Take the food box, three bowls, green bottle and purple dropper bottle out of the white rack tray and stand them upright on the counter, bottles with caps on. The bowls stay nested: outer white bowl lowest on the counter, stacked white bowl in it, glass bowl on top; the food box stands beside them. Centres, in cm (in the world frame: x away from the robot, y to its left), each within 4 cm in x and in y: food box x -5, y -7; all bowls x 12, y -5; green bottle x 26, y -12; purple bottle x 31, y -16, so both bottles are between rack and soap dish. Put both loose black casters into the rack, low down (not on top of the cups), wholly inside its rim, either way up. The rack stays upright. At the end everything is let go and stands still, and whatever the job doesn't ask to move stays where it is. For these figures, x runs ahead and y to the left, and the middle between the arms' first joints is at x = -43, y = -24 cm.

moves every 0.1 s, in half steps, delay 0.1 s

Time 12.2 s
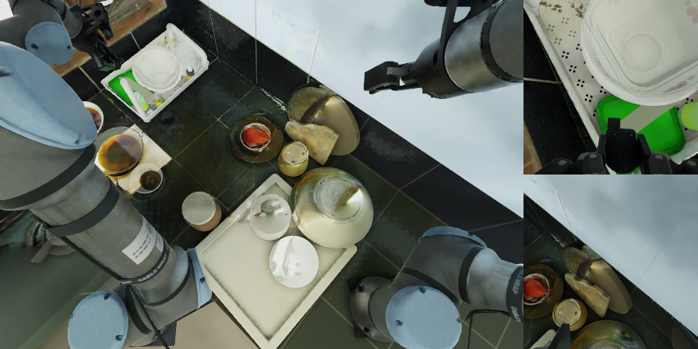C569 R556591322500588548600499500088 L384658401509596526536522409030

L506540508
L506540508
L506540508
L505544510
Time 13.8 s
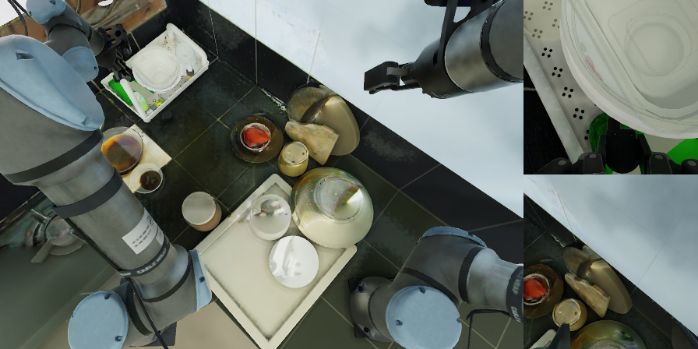C569 R556591322500588548600499500088 L386676406510596526536522409030

L503504499500500500516
L503502499500500500516
L498468489500500500513
L495434479
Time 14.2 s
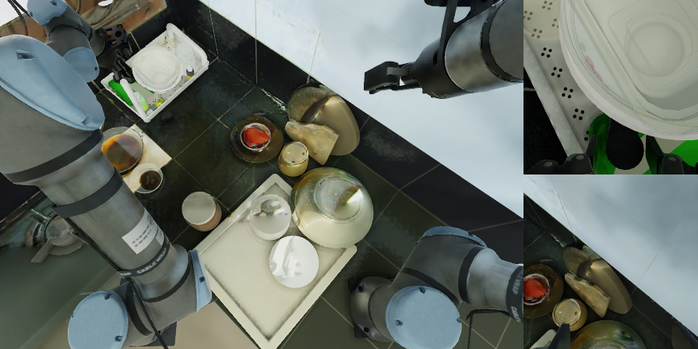C569 R556591322500588548600499500088 L386676406509596527536522409046

L495386479500500500512
L495348483500500500512
L530348481500500500512
L564360474500500500512
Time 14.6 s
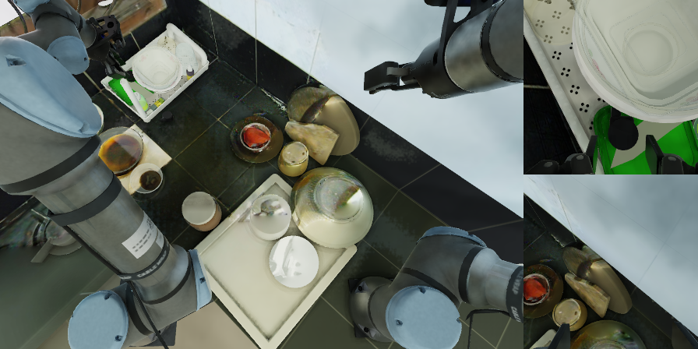C569 R556591322500588548600499500088 L386665404510596526536521409051

L595378463
L616392458
L627402451
L633406451
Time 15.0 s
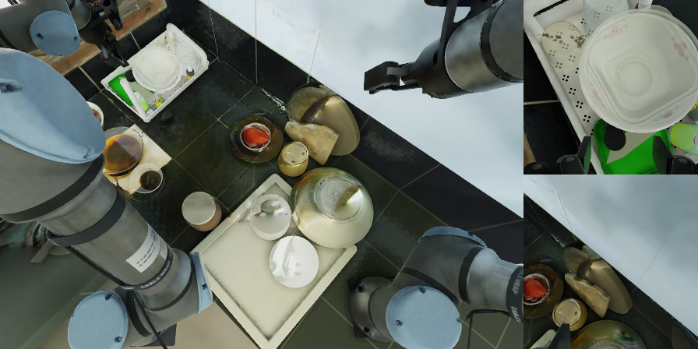C569 R556591322500588548600499500088 L395650400510596526536521409058

L636408450
L636408450
L624418454
L610426458
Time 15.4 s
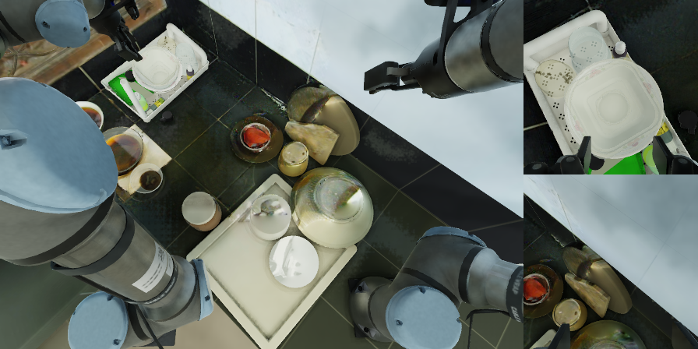C569 R556591322500588548600499500088 L411639395510596526536521409058

L586442466
L567456472
L545470482
L527482488
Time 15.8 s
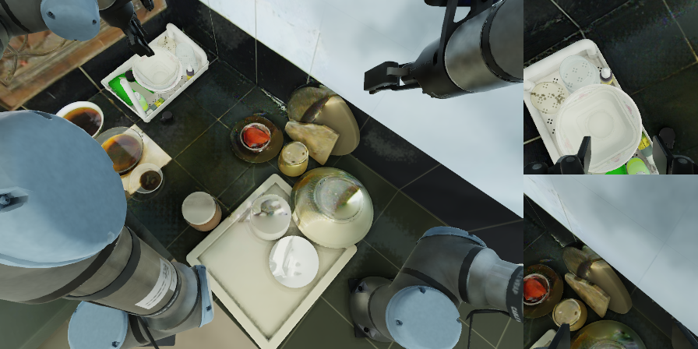C569 R556591322500588548600499500088 L422632391510596526536521409058

L515490493
L508494496
L503496497
hold
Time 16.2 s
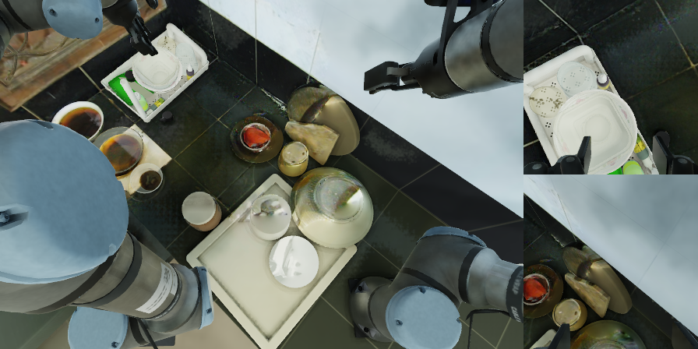C569 R556591322500588548600499500088 L425630390510596526536521409058

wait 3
L499504497501502503500
L499512496502510505500
L498528493504520512500
L500544489506532519500
L497560484506546525500
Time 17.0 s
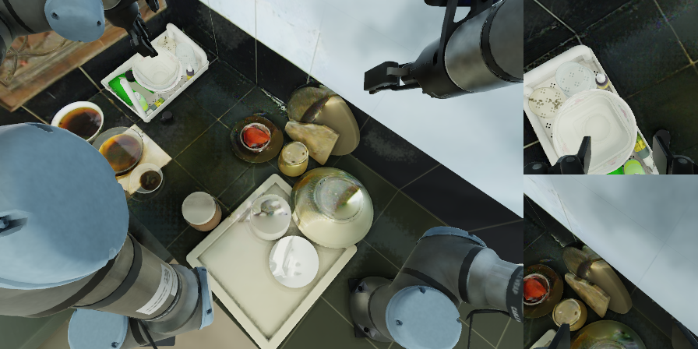C569 R556591322500588548600499500088 L425631389508596527532523408058

L497576478508558532500
L498588470508568539500
L497596461508576545500
L497600453506582551500
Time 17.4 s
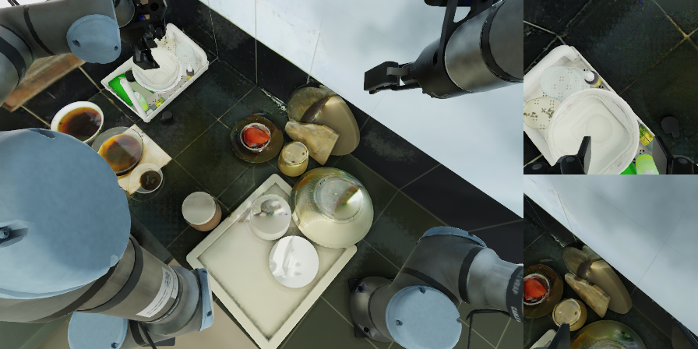C569 R556591322500588548600499500088 L425639387503596528508528404058

L498602444504586554500
L496602437502588556500
L496598431501588558500
L498590427499586557500
